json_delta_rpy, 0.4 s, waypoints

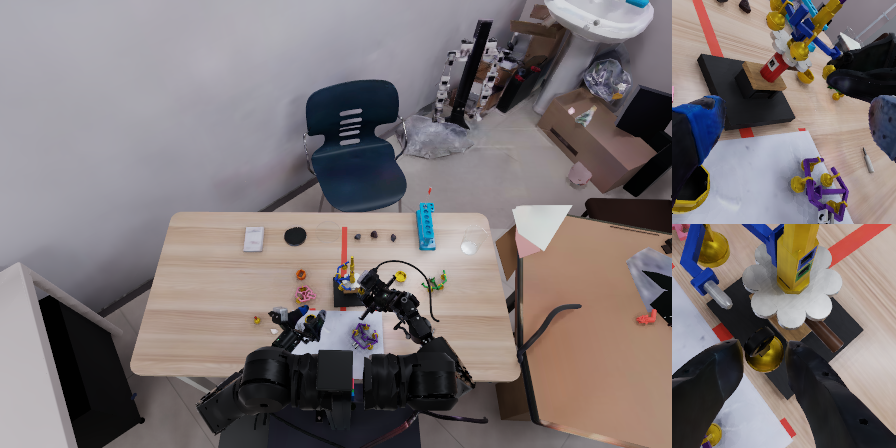R 324 -45 112, 48 55 -68, 78 -63 5, 19. L 255 95 134, 80 -59 -11, -39 -66 64, 79. Camera -139 9 1249, 53 2 -85, 1 -100 -2

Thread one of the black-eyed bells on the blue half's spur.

{"right": {"position": {"x": 1.1, "y": 7.5, "z": 1.8}, "rotation": {"roll": -0.2, "pitch": -0.6, "yaw": -0.3}, "grip": 0.00}, "left": {"position": {"x": 0.1, "y": -0.2, "z": 0.0}, "rotation": {"roll": 0.2, "pitch": -0.1, "yaw": -0.3}}}
